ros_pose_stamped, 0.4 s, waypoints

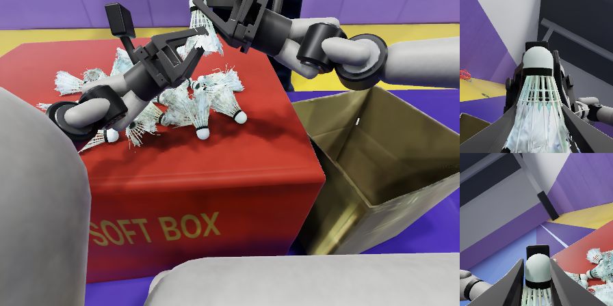R 461 92 660, 20 93 32, 85 -1 -53, 23. L 441 95 619, 26 -83 50, -88 1 48, 36. Base. Camera 61 59 750, 69 -2 -72, -2 -100 0
right_pose: {position: {x: 0.4612, y: 0.0923, z: 0.6596}, orientation: {x: -0.543, y: -0.219, z: -0.457, w: 0.670}}
right_gripper: {position: 0.0227}
left_pose: {position: {x: 0.4407, y: 0.0950, z: 0.6188}, orientation: {x: 0.474, y: -0.166, z: 0.519, w: 0.692}}
left_gripper: {position: 0.0358}
base: {forward: 0.0000, left: 0.0000, turn_left: 0.000}

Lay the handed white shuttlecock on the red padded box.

right_pose: {position: {x: 0.4608, y: 0.0929, z: 0.6586}, orientation: {x: -0.545, y: -0.217, z: -0.452, w: 0.672}}
right_gripper: {position: 0.0370}
left_pose: {position: {x: 0.4404, y: 0.0963, z: 0.6186}, orientation: {x: 0.480, y: -0.164, z: 0.517, w: 0.689}}
left_gripper: {position: 0.0343}
base: {forward: 0.0000, left: 0.0000, turn_left: -0.001}
